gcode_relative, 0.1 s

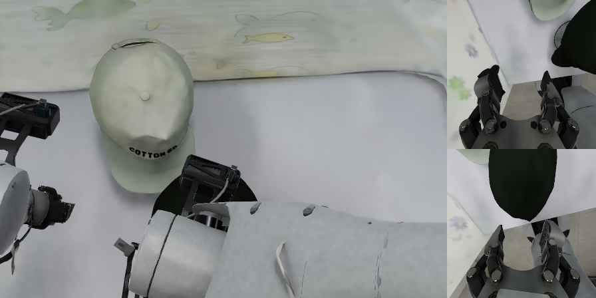R 299 53 291, 19 5 -98, -34 -94 -11, 69. L 378 250 334, 25 5 -97, -25 -96 -11, 69. Camera 180 21 1023, 35 -2 -94, -5 -100 0

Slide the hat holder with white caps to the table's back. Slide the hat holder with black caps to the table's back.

T1 G91 G1 X1.5 Y1.0 Z-4.8 A0.0 B0.1 C-0.2 S69.2
T2 G91 G1 X0.0 Y0.0 Z0.0 A0.0 B0.0 C0.0 S70.0
